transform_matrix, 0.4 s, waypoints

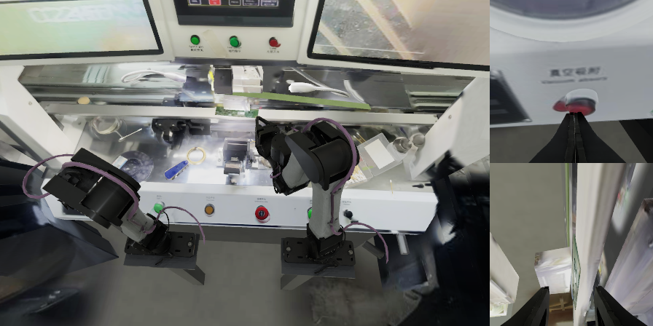R 381 -43 120, 91 39 -10, -11 0 -99, 32. L 118 391 -2, 23 -4 -97, -1 -100 4, 0. Camera -178 -31 857, 48 3 -87, 5 -100 -1
right matrix: 0.391 -0.110 0.914 0.381 -0.920 0.000 0.393 -0.043 -0.043 -0.994 -0.101 0.120; gripper: 0.032
left matrix: 0.972 -0.011 0.233 0.118 -0.002 -0.999 -0.038 0.391 0.233 0.036 -0.972 -0.002; gripper: 0.000

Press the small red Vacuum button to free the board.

right matrix: 0.391 -0.112 0.914 0.381 -0.919 0.000 0.393 -0.043 -0.044 -0.994 -0.103 0.120
left matrix: 0.977 -0.034 0.209 0.123 -0.018 -0.997 -0.081 0.389 0.211 0.076 -0.975 -0.009
